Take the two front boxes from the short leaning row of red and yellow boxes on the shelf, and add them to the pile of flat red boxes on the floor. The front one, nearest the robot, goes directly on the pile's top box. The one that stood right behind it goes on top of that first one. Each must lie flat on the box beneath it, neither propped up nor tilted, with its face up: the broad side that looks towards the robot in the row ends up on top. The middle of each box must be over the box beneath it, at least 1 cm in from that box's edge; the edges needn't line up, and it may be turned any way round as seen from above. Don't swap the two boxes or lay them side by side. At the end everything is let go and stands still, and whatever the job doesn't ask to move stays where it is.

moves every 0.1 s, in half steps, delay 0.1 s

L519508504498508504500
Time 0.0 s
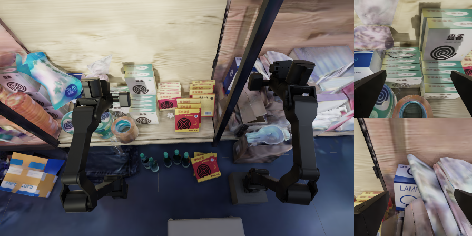C560 R583635380494541591600498507087 L423657370497561579600502502086

L535516508497516508500
L555524508496526515500
L565526508496532519500
L577532507496536521500
L581534505496538521500
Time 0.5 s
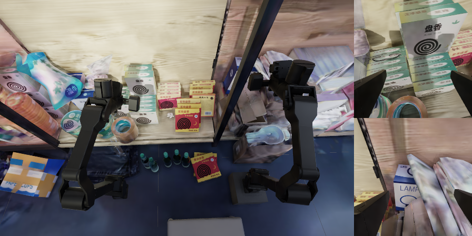C560 R583635380494541591600498507087 L436663371507563577598511482086

L585536502497540523500
L587532500499540522500
L584534498499540522500
L582536498501540522500
L584534498501540522500
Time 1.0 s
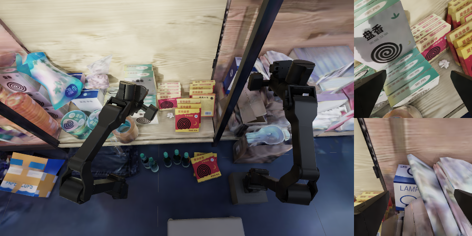C560 R583635380494541591600498507087 L457671371521567571582527449086

L585536500502540520500
L583534502502540520500
L583536504502542520500
L585538506504542520500
L585540506504542520500
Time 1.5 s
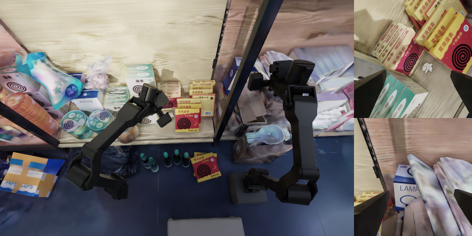C560 R583635380494541591600499507087 L478681371533571562553540425086

L585542506504542520500
L583542506506540519500
L575542505506538515500
L569542502506534513500
L559536501505530511500
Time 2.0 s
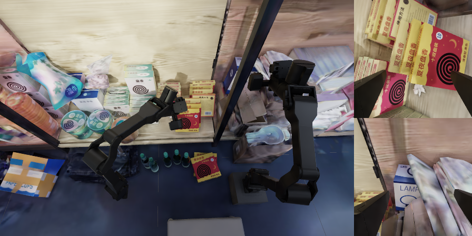C560 R583635380494541591600499507087 L498692372542575551518549414086

L552532498505524509500
L538522498505518507500
L530520498503516506500
L516510500502510504500
L506500501
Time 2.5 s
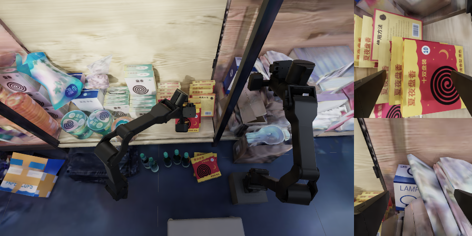C560 R583635380494541591600499507087 L508700371546577545498552415086

hold
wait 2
L500510504504500498500
L501522508508500497500
L499524508506500499500
L499522510508500497500
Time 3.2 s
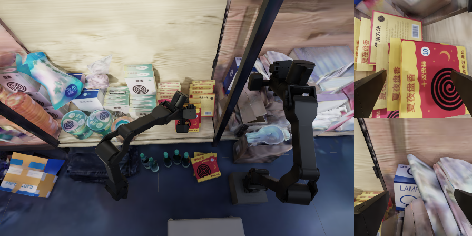C560 R583635380494541591600499507087 L509702372547574547499554416086

L499524510510500497500
L499526508508500499500
L501524508506502499500
L501526510508502497500
L499524510506500497500
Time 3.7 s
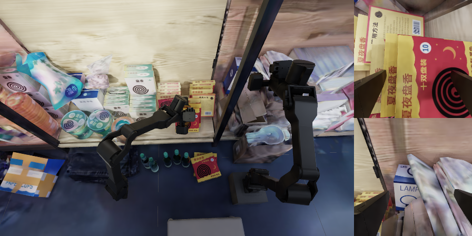C560 R583635380494541591600499507087 L509708374549570552499560420086

L499520506
L500512500
L499516492
L499514488504500502500
L498510486508500501500
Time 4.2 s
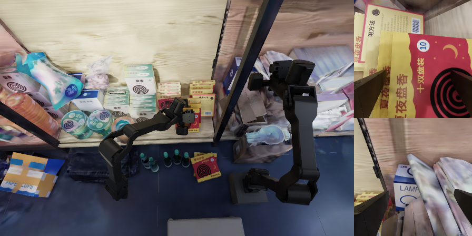C560 R583635380494541591600499507087 L509711374550567554500563422086

L498506480516500502500
L497500476522500501500
L497500476525500503500
L497498478524500501500
L499500478524500501500
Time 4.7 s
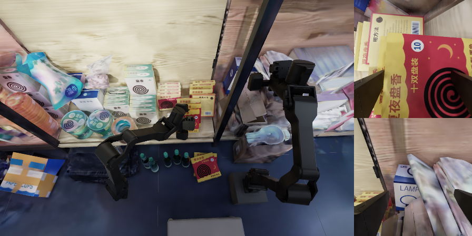C560 R583635380494541591600499507087 L509710370550557565500575434086

L497502478524500501500
L499502476525500503500
L499504476524500501500
L499502476508500501500
L497500476492500501500
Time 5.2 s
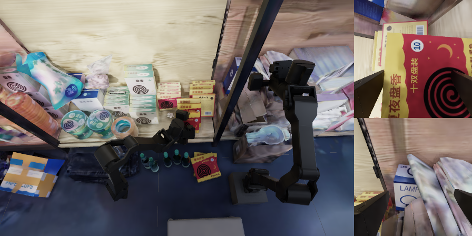C560 R583635380494541591600499507087 L509709365550542576500587452086

L499496478474500501500
L500496480464500500500
L500494482458500501500
L498494480458502501500
L497492478458502501500
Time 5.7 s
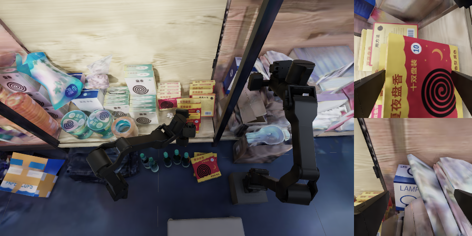C560 R583635380494541591600499507087 L509706361549560563500573432087

L499490478458502501500
L499492476458500501500
L499488472462500500500
L500494480476500501500
L498500484484500500500
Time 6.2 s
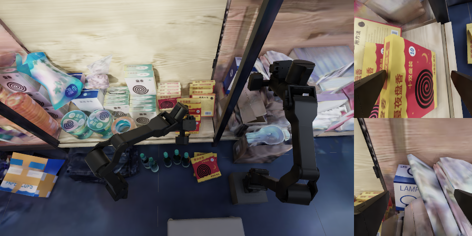C560 R583635380494541591600499507087 L509703355549577540500547412087

L500502486488500499500
L500498486488500501500
L499500488488500501500
L499500492492500501500
L501496490492500499500
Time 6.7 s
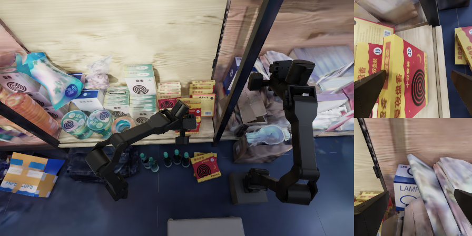C560 R583635380494541591600499507087 L509701352549581533500538407087

L499490490490500501500
L499484494490500501500
L500474502494500501500
L498482504
L500494500
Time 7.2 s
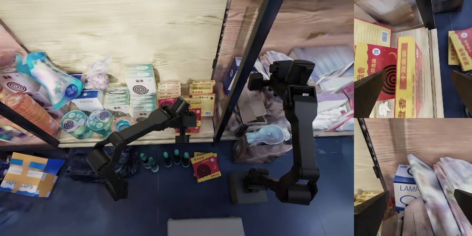C560 R583635380494541591600499507087 L509698351548583528500532405087

hold
hold
hold
hold
hold
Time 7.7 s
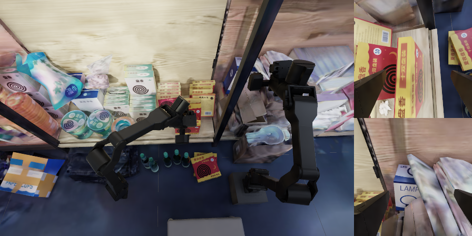C560 R583635380494541591600499507087 L509698351548583528500532405087

hold
hold
hold
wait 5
L491500505494500501500
L479498511488500499500
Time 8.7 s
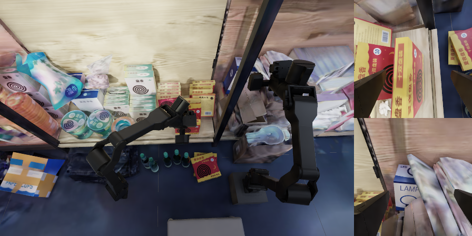C560 R583635380494541591600499507087 L508698351548583527500531405087

L471496513484500500500
L479496513488500501500
L481496510488500501500
L481500510488500501500
L477500511488500501500
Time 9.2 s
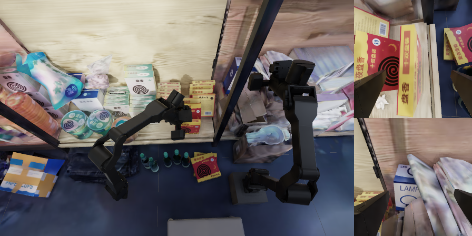C560 R583635380494541591600499507087 L502697354548586516500518402087

L481500510488500501500
L483500508490500501500
L489500505494500501500
L493504505496500500485
L493508505494500501485
